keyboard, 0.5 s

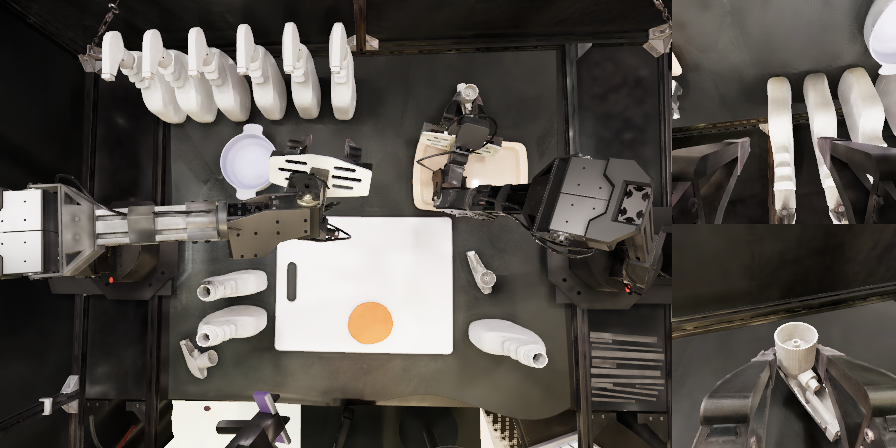R 205 814 303, 22 13 97, 98 1 -22, 30. L -59 671 178, 4 80 60, -99 -5 13, 57. Camera 856, -7 100 7, 100 7 0

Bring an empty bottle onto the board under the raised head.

R> x30 L> a16 r26 s65 i3 e8 l1
